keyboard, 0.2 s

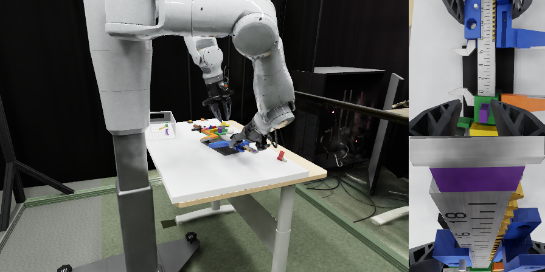R 137 361 985, -37 69 62, -85 0 -52, 67. L 82 282 1072, 26 97 2, -83 24 -50, 27. Camera 422, 0 32 95, 100 0 0

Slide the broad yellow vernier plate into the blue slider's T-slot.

R> x42 L> d2 f1 w54 k3 q8 x1
